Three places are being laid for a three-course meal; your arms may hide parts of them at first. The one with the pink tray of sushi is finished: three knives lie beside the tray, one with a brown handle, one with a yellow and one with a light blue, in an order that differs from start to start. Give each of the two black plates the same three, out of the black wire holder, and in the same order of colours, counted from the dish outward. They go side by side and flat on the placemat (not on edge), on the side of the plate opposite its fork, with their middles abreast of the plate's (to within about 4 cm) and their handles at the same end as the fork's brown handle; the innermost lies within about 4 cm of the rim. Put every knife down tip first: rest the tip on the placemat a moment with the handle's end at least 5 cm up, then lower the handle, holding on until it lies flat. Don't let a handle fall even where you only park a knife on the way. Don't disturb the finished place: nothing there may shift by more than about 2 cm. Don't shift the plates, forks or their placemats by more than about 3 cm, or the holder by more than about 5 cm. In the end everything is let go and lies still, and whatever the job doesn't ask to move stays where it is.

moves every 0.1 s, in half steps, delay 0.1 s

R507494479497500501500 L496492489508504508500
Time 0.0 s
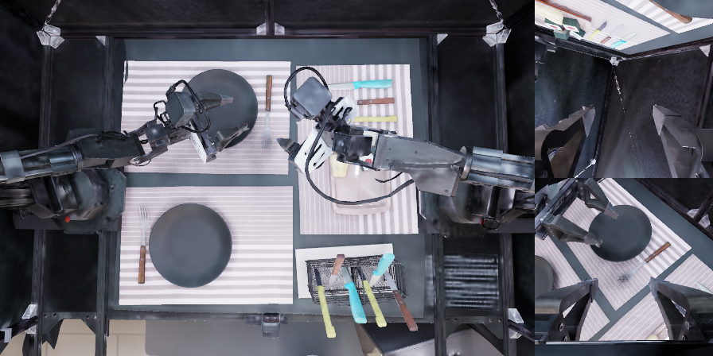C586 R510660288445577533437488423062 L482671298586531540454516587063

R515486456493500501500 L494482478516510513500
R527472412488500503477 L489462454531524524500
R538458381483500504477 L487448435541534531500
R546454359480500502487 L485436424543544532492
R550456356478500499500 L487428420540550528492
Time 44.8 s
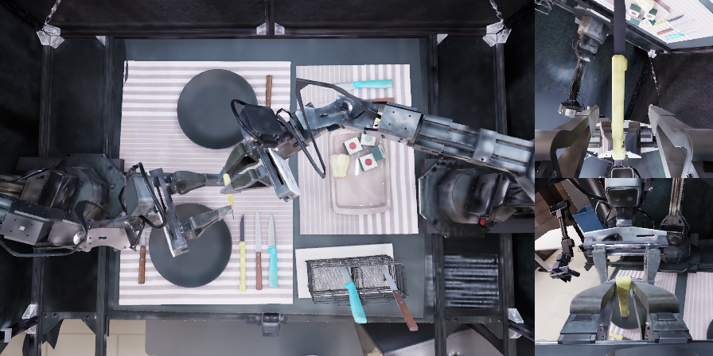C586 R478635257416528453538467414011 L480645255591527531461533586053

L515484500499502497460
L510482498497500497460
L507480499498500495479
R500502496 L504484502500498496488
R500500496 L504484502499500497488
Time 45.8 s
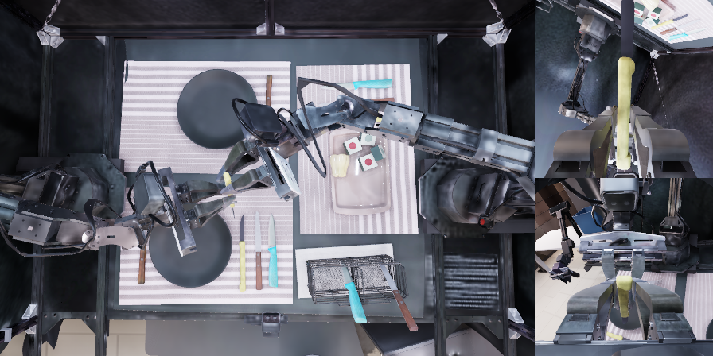C586 R478634257416527452538467414030 L483643255591527531461534586013

R515504511 L489498495
R542506518501500498500 L470504509501498503490
R565504526 L450512524499494506490
R595508498505494498500 L428534565498480514490
R612508468511490496500 L417552601496470520490
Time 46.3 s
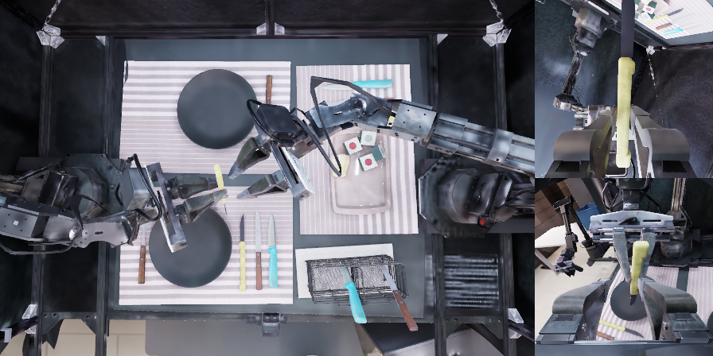C586 R488636256418529451540467415033 L476641260589527535457534583013

R622512440516484494506 L411564619494462524490
R626518426518480493506 L409572624491458526490
R627522418522476494500 L409576620487456529490
R628526412522472494500 L408580617486454533490
R626530411524468495500 L410586616480450537490
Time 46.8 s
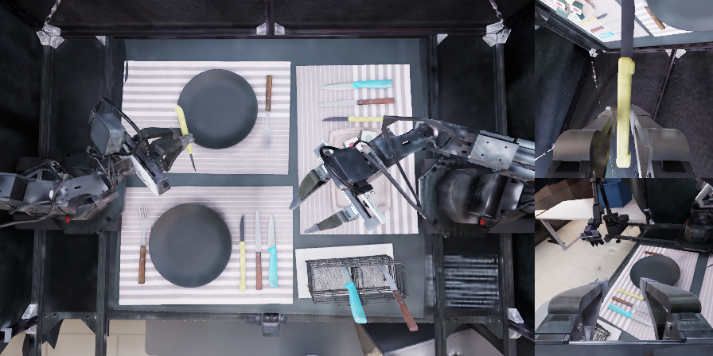C586 R515636239428538443554479418038 L457652287567544560426529561013

R623534412526464496500 L411592614474448539490
R621538411528460497500 L416600608467448540490
R622540409530454496500 L420598603463448541490
R619544412535446495500 L431608590452452540490
R614548412537442494500 L440616579443454536490
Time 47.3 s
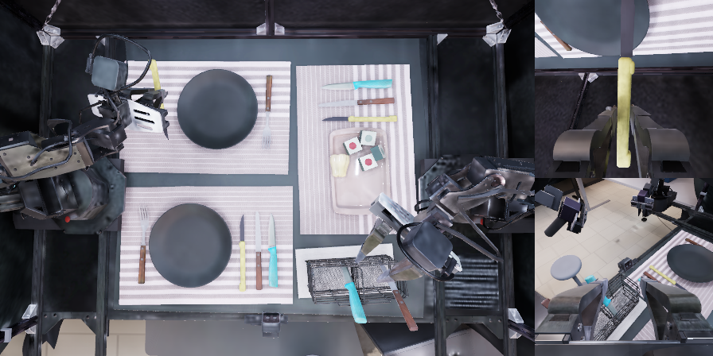C586 R544640217449552431579497439038 L437671312522574564403510521013

R602554420539436491500 L457612553444464528490
R594556425542432490500 L472602534452474521490
R570556439545434487500 L491566511469488511490
R554554447549434488500 L500534500485496504490
R529560458544446489500 L506512496
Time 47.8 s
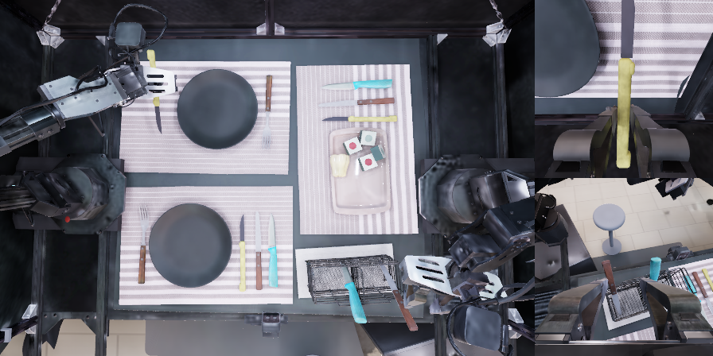C586 R565650200489575435599505489038 L430689321498592540400497501013

R513562464541458492500 L505506493
R501558472527478494500 L504504495
R496548474512490497500 L504502495
R489532486 L504502495
R492522494 L504502495
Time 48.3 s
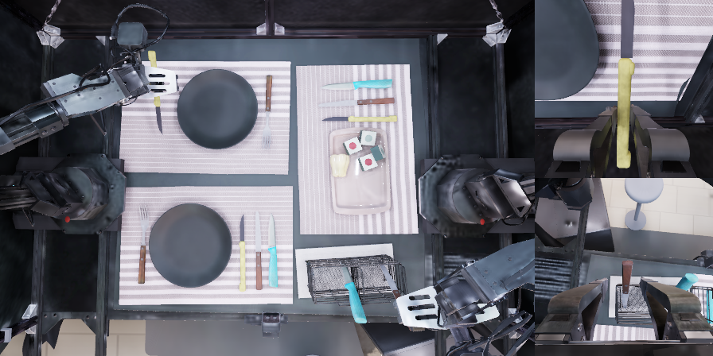C586 R568659193502585448600503509038 L431690321497592539400497501013

R493518501 L504500495
R495516502 L502502494
R495516502 L502502496
R495516502
R495512502
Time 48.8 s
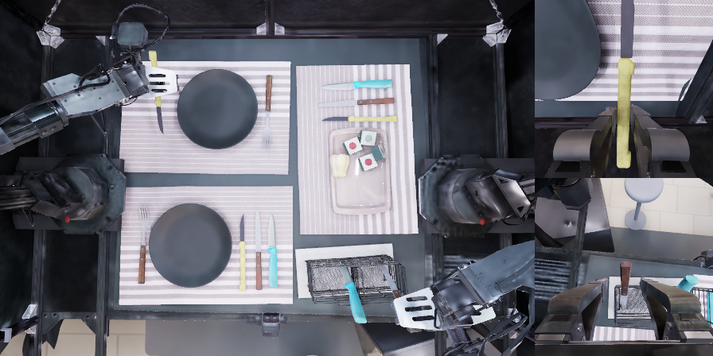C586 R567661193503586448600502509038 L431690321498592539400498501013

R497508503
R497504501
hold
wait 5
R500508496 L500510500
R500516491 L500518500
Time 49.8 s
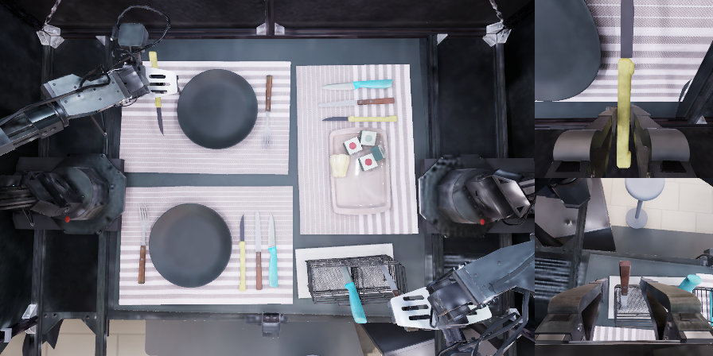C586 R567662193503586449600501509038 L431690320498592539400497502013

R501532483 L502532501
R502542475 L500544500499498497490
R506542470 L500544500
R506540470 L499540502
R508528477 L499534502
